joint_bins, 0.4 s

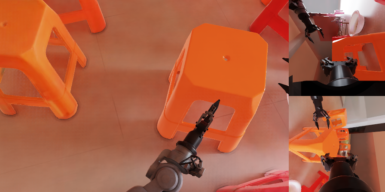R joints -147 28 114 111 -5 31 -19, 436 -450 583, 83 39 -40, 37 17 91, 97. L joints 45 -80 35 -100 75 20 11, 419 -276 433, 68 -74 -5, -4 2 -100, 97. Camera 124 26 1251, 42 -8 -90, -19 -98 0

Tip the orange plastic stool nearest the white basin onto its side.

128 128 128 128 128 128 128 255 120 118 126 144 124 124 126 255
